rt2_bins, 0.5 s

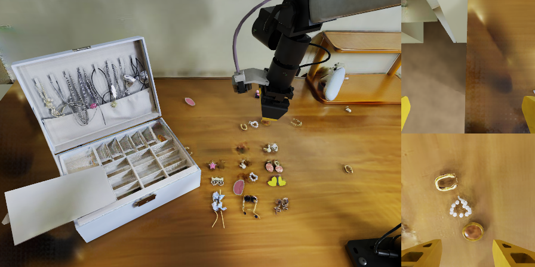R 345 -235 47, 0 10 -99, 98 -17 -2, 42. L 270 445 304, 46 -1 -89, 0 -100 1, 94. Camera -119 -15 453, 69 -10 -71, -9 -99 4

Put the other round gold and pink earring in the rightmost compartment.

0 128 128 127 127 128 128 139 128 128 128 128 128 128 0
